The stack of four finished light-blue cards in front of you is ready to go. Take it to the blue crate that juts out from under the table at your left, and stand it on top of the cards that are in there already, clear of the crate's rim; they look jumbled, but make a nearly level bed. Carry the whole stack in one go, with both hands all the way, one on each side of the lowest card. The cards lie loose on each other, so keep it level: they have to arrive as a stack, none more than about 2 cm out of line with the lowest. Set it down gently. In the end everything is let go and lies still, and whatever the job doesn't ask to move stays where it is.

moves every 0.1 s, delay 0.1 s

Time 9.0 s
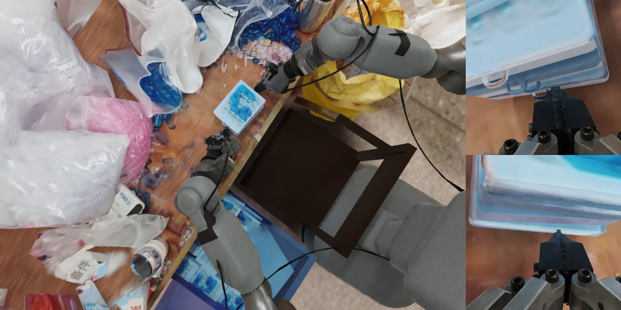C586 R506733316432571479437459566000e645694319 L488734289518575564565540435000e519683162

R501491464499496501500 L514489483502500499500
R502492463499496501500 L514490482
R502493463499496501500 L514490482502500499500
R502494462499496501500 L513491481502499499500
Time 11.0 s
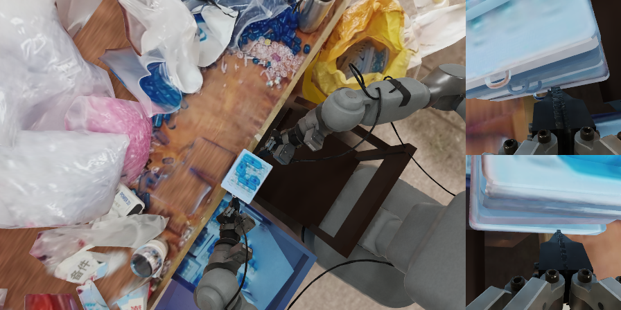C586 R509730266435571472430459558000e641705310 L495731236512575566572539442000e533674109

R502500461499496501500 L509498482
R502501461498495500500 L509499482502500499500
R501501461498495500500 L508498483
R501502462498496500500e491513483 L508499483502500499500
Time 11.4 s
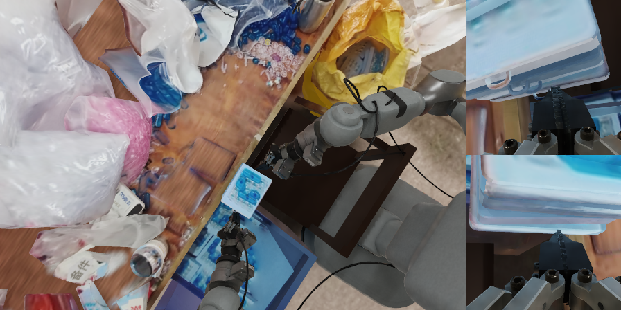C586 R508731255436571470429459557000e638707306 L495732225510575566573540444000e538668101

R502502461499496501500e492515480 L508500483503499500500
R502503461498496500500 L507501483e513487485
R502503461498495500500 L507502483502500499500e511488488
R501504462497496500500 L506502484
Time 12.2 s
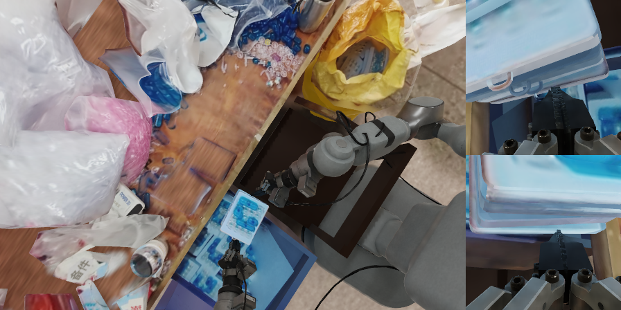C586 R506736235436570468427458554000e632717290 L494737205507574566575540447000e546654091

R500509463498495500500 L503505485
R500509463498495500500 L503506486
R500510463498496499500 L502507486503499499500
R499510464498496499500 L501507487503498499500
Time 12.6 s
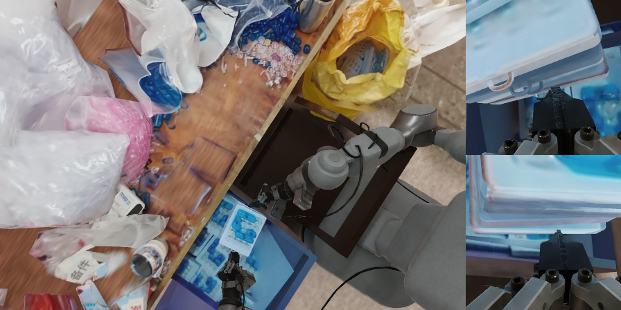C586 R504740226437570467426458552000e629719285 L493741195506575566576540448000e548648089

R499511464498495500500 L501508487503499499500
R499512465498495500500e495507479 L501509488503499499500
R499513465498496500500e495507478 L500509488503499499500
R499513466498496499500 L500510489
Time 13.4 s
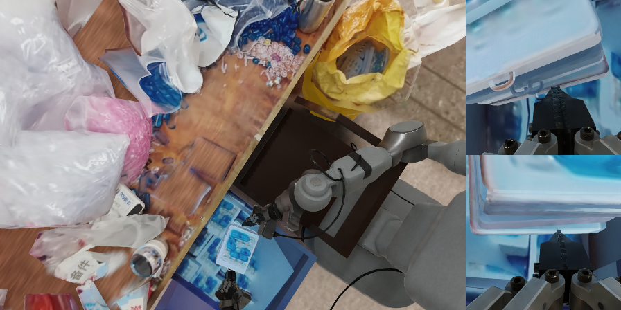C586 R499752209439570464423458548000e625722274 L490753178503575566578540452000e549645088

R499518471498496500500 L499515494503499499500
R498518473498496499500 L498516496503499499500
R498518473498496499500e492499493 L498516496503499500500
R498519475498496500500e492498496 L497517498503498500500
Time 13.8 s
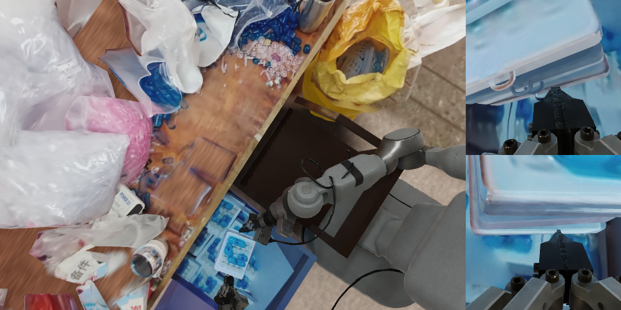C586 R496760203440570462422459547000e623723269 L488761171502575566579539453000e548649089

R498520476499496500500 L498518499503499500500
R499520477499496500500 L499519500503499500500
R499519478498496500500 L498519501503499499500
R499520481498496500500 L499520504504499499500e503526503
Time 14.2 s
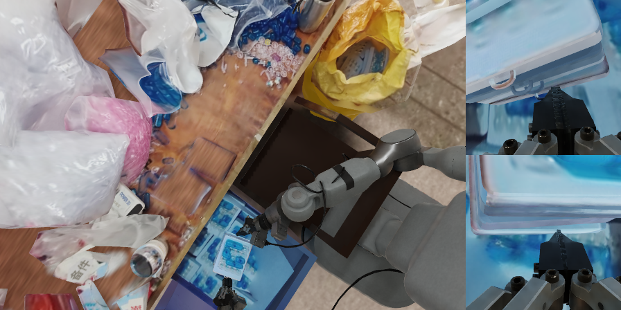C586 R494769199441571461421459545000e620722268 L486770167500575566580539455000e548654089

R499520482499496500500 L499519505504499500500e504526503
R501511484499497500500 L501510507503499500500
R502508486499497500500 L501507509503499500500
R501507486498497501500 L499508510503499501500
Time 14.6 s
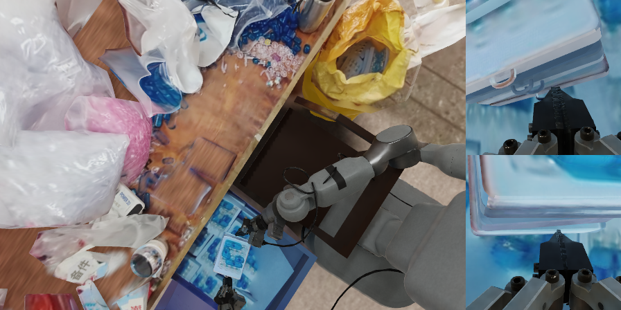C586 R493778197442571460420459543000e617720271 L486778165500575566581539456000e548662091

R502505487498497500500 L500506510503499500500
R502502487498497500500 L501503510503500500500
R500501487498497501500 L501503510503500500500
R502500491498498501500 L500500508504500500500
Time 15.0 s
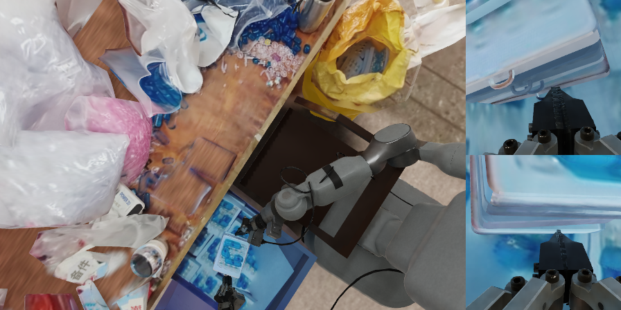C586 R493782196442571459419459542000e615719272 L486782164499575566581539457000e548665091

R504500494 L500497506503500500500
R506500496e498496509 L500497503
R506500498e498495511 L499497501e504505499
R504499501 L499498498e504506499
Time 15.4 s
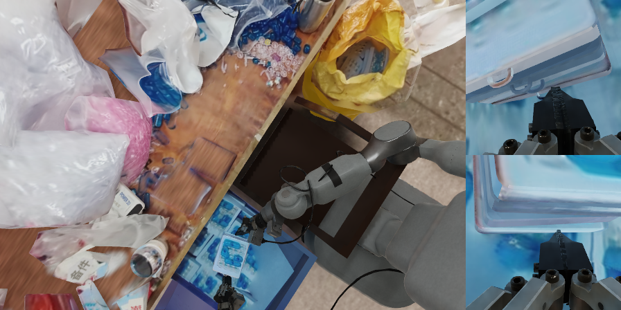C586 R493782196442570458419459542000e615718274 L485782164499574567581540458000e549666092

R502498503 L498499497
R501499503 L499500497
hold
hold
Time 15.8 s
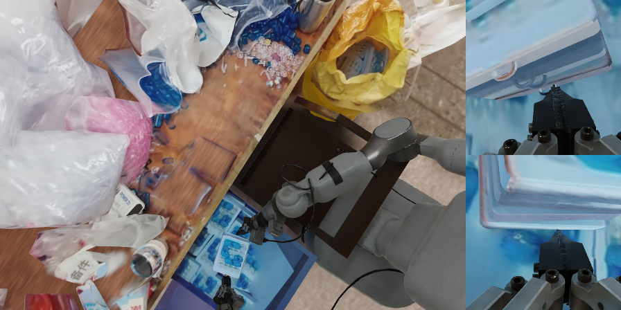C586 R494782197443570457419459541000e615717276 L485782164499573568581540458000e550667091

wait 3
R502496504 L499496496
R504493507 L498493492
R506486510 L497486487
R509480509 L497481485
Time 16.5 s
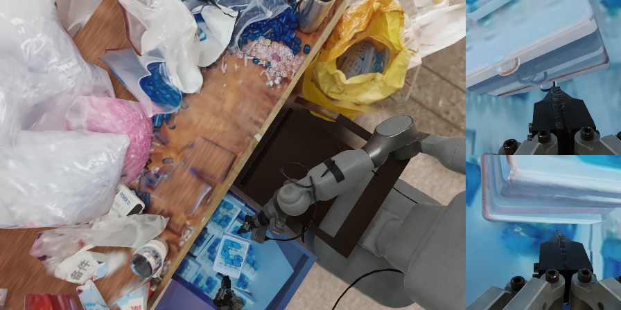C586 R496780199443570457419459541000e616717278 L484780162499573569582540459000e550665091

R511472509500500500540e506493522 L499474483500501500540
R513467509499500500540e506491524 L501470482500501500540
R513462509500499501540 L502466481499500500540
R515461507500499501540 L504464482499500500540
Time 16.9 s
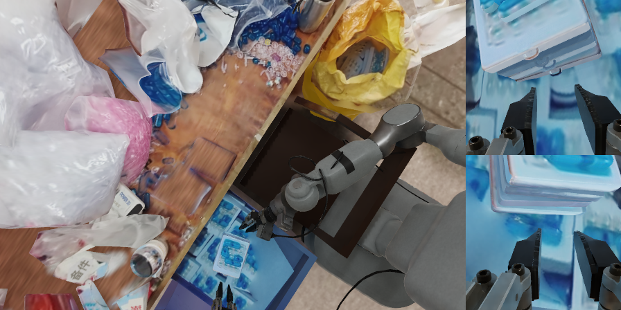C586 R501769203443570457418460542034e619714286 L483768155498573569582541459035e549654089

R512461505500500501540 L505467486497500500540
R506478502500500501540 L505483493498500500540
R501491499500499501532 L504497499500501500531
R501501500500500500519 L503501502500501499518
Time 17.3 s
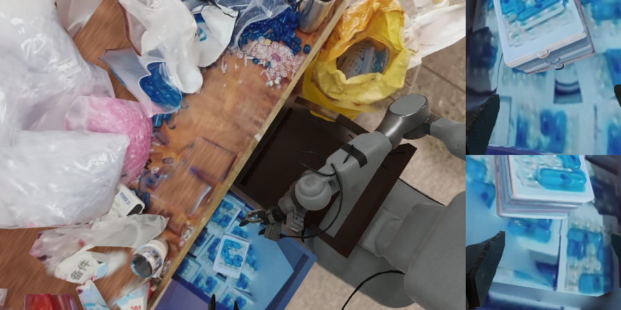C586 R505758205443570457419459541086e621712291 L484758150497575566582540459088e549639088

R500501500500500500508 L501499501500500500507
hold
hold
hold
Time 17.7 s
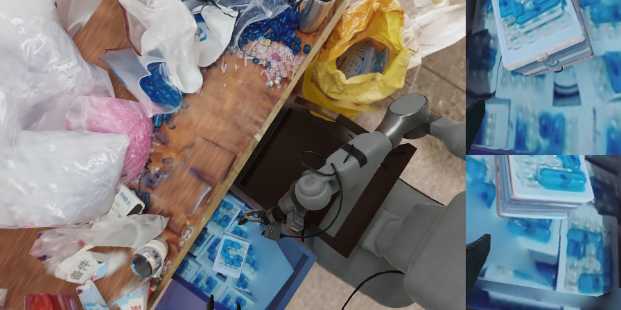C586 R505758205443570457419459541099e621712292 L484758151498575567582540458100e549639088

hold
hold
hold
hold
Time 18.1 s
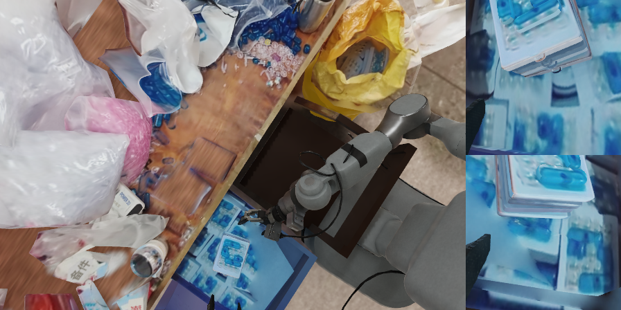C586 R505758205443570457419459541099e621712292 L485758151498575567582540458100e549639088

hold
hold
hold
hold
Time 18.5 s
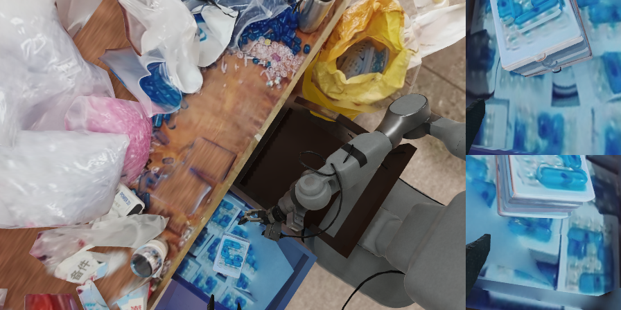C586 R505758205443570457419459541099e621712292 L485758151498575567582540458100e549639088

hold
hold
hold
hold
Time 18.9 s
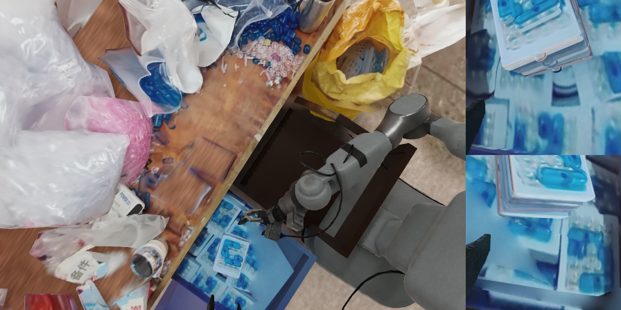C586 R505758205443570457419459541099e621712292 L485758150498575566582540458100e549639088

hold
hold
hold
hold
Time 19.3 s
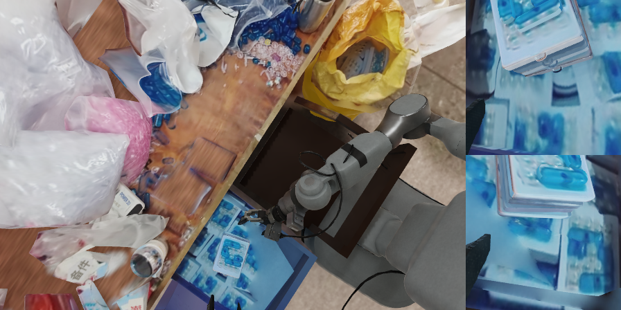C586 R505758205443570457419459541099e621712292 L485758150498575566582540458100e549639088

done
